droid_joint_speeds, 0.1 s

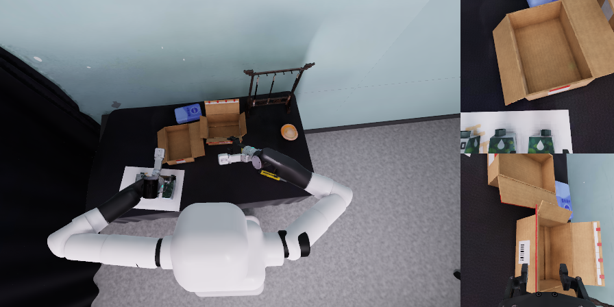R joints 56 52 -69 -117 6 35 27, 468 -53 205, 57 53 -63, 74 -1 67, 45. L joints -72 84 96 -130 -116 31 52, 345 289 122, 43 2 -90, -13 -99 -9, 66. Camera 31 -42 1264, 34 -1 -94, -6 -100 -1

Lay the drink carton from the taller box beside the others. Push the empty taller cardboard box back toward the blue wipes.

done
